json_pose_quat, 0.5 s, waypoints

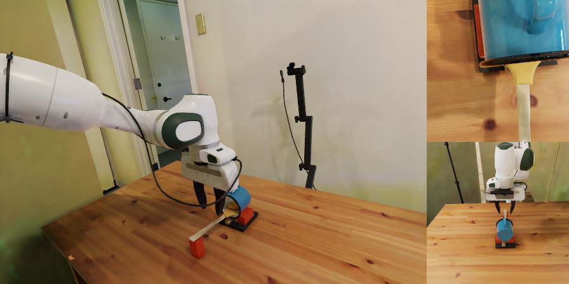R 543 -138 114, -4 1 -100, -11 -99 0, 57. Camera 90 -547 506, 75 60 -29, 59 -80 -13
{"arm": {"position": [0.543, -0.138, 0.114], "rotation": [0.002, -0.998, 0.057, 0.022], "gripper": 0.057}}

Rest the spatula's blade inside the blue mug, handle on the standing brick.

{"arm": {"position": [0.507, -0.138, 0.195], "rotation": [0.002, -0.998, 0.053, 0.023], "gripper": 0.079}}
